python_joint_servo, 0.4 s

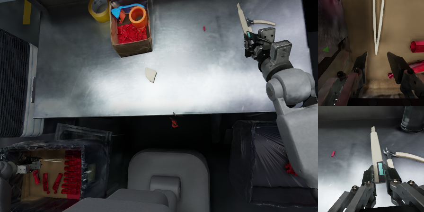R joints -37 23 3 92 69 -33 1, 648 -391 62, 80 18 -58, 23 -97 1, 18. L joints 99 -36 -52 -60 50 -33 45, 72 759 -270, -1 15 -99, -100 -2 0, 36. Camera 301 -206 781, 11 20 -97, 2 -98 -20
right.servo_j([-0.642, 0.404, 0.049, 1.608, 1.203, -0.575, 0.018])
right.gripper.move(0.018)
left.servo_j([1.720, -0.627, -0.915, -1.054, 0.871, -0.579, 0.781])
left.gripper.move(0.036)

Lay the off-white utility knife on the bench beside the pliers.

right.servo_j([-0.590, 0.368, -0.053, 1.608, 1.253, -0.522, 0.037])
right.gripper.move(0.000)
left.servo_j([1.524, -0.617, -0.674, -0.826, 0.923, -0.587, 0.615])
left.gripper.move(0.035)
